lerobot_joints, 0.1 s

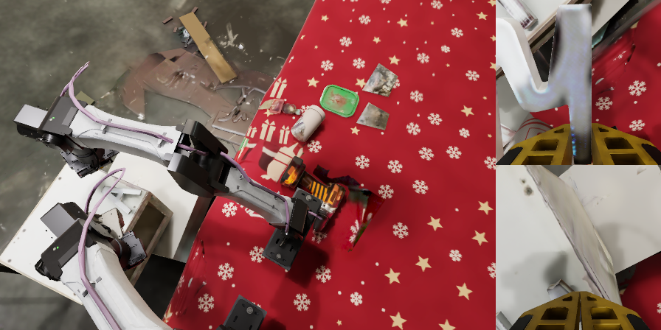R joints 14 135 134 -77 0 37, 486 -33 483, 20 5 -98, -36 -92 -12, 0. L joints -11 93 74 -69 0 20, 287 106 478, 4 -1 -100, -51 -86 -1, 12. Camera 37 19 1180, 18 -31 -93, -86 -50 0
{"right_j1.pos": 14.3, "right_j2.pos": 135.4, "right_j3.pos": 134.4, "right_j4.pos": -77.1, "right_j5.pos": 0.0, "right_j6.pos": 36.8, "right_grip.pos": 0, "left_j1.pos": -11.1, "left_j2.pos": 93.1, "left_j3.pos": 73.8, "left_j4.pos": -68.8, "left_j5.pos": 0.1, "left_j6.pos": 20.0, "left_grip.pos": 12}

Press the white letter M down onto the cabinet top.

{"right_j1.pos": 15.5, "right_j2.pos": 143.9, "right_j3.pos": 146.8, "right_j4.pos": -81.7, "right_j5.pos": -0.3, "right_j6.pos": 41.2, "right_grip.pos": 0, "left_j1.pos": -3.4, "left_j2.pos": 103.3, "left_j3.pos": 85.0, "left_j4.pos": -70.1, "left_j5.pos": 0.3, "left_j6.pos": 9.8, "left_grip.pos": 0}
